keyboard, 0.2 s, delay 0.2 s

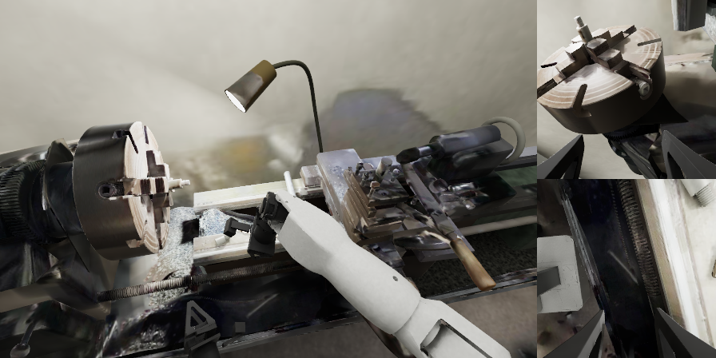R -35 692 374, -27 96 0, 10 3 99, 39. L -187 690 211, -48 -8 88, -27 96 -6, 61. Base. Camera 787, 0 73 69, 100 0 0

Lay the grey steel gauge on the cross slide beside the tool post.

B 6 8 -0.6
